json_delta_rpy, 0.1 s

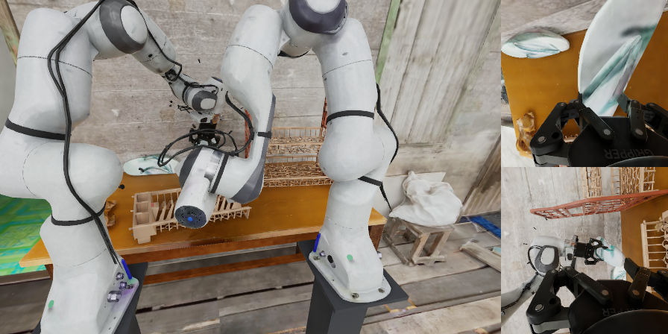R 284 17 240, 98 -19 -1, 2 12 -99, 88. L 591 68 171, 22 29 -93, -10 -94 -32, 66. Camera -465 33 535, 90 -18 -40, -19 -98 0

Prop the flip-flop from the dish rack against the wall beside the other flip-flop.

{"right": {"grip": 0.99}, "left": {"position": {"x": 9.3, "y": -1.8, "z": -3.8}, "rotation": {"roll": 3.0, "pitch": -1.8, "yaw": -6.4}, "grip": 0.30}}
